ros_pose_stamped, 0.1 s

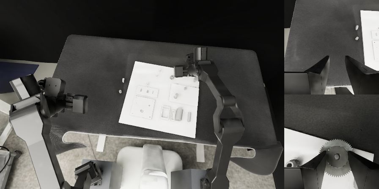R 567 -165 58, 56 9 -82, 17 -99 0, 30. L 266 337 262, 63 -4 -77, -5 -100 1, 24. Camera 19 55 854, 43 2 -90, 8 -100 2
right_pose: {position: {x: 0.5667, y: -0.1654, z: 0.0578}, orientation: {x: -0.951, y: -0.083, z: -0.296, w: 0.024}}
right_gripper: {position: 0.0297}
left_pose: {position: {x: 0.2664, y: 0.3370, z: 0.2616}, orientation: {x: 0.941, y: -0.023, z: 0.337, w: 0.013}}
left_gripper: {position: 0.0245}

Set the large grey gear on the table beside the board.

right_pose: {position: {x: 0.5668, y: -0.1626, z: 0.0576}, orientation: {x: -0.951, y: -0.086, z: -0.295, w: 0.026}}
right_gripper: {position: 0.0242}
left_pose: {position: {x: 0.2664, y: 0.3371, z: 0.2618}, orientation: {x: 0.941, y: -0.023, z: 0.337, w: 0.012}}
left_gripper: {position: 0.0247}
